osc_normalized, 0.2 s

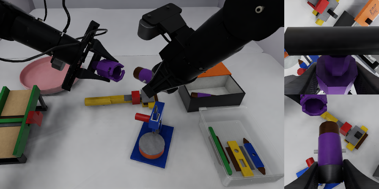R 305 -67 182, 45 39 -80, 69 -72 4, 29. L 385 46 159, 5 -81 -58, 64 -42 64, 42. Camera -2 -16 427, 74 -4 -67, -5 -100 0

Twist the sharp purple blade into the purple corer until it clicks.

[-0.009, 0.043, 0.008, -0.006, 0.004, 0.027, 1.00, 0.000, 0.000, 0.000, 0.000, 0.000, 0.000, 1.00]
